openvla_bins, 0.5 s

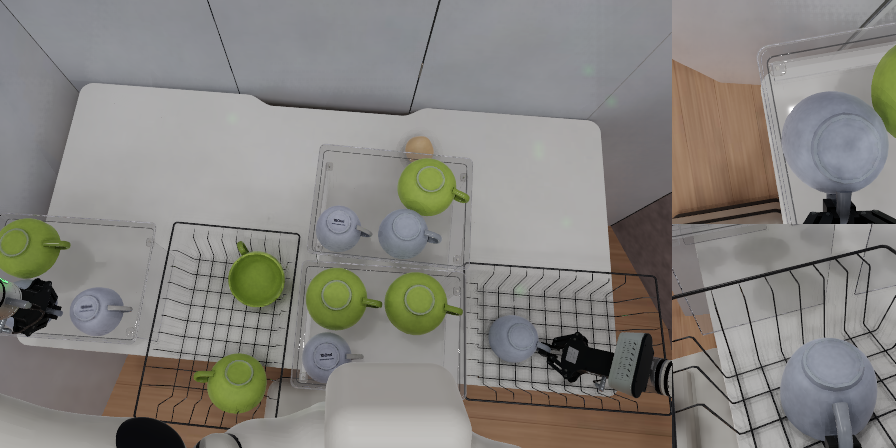R 406 243 974, -60 -2 80, 39 -88 26, 10. L -485 149 861, -1 30 95, 23 -93 29, 10. Camera 1032, 0 -29 -96

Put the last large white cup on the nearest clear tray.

128 119 98 128 128 128 0 128 128 128 128 128 128 96
